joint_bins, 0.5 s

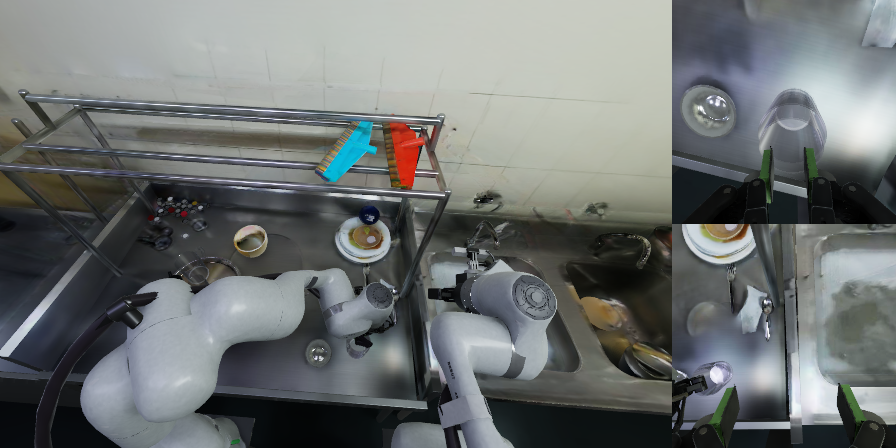R joints -2 -63 -7 -160 -3 125 -6, 348 -351 398, 48 1 -88, 1 -100 0, 87. L joints -22 11 -33 -130 18 137 -83, 323 -121 142, 11 7 -99, 27 -96 -4, 30. Camera -40 -49 1096, 67 3 -74, 6 -100 2

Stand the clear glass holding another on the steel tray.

128 128 128 128 128 128 128 255 123 135 128 136 131 125 122 87
